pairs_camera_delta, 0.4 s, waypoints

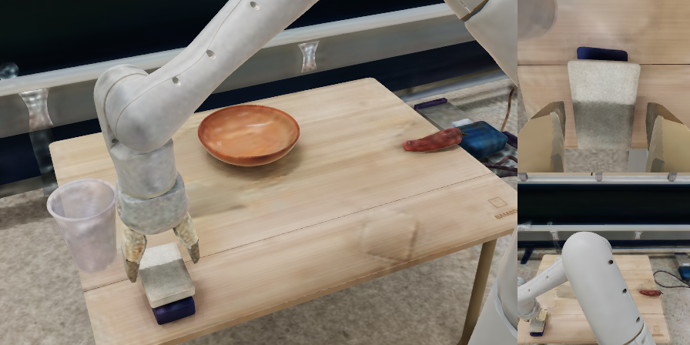R -145 139 865, 0 82 58, 92 -22 32, 88. Camera 665, 0 -82 -58

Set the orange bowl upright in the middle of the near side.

position x=+6 y=-56 z=+6 rotation rx=+0.0 ry=-7.1 rz=-5.0 grip=-40
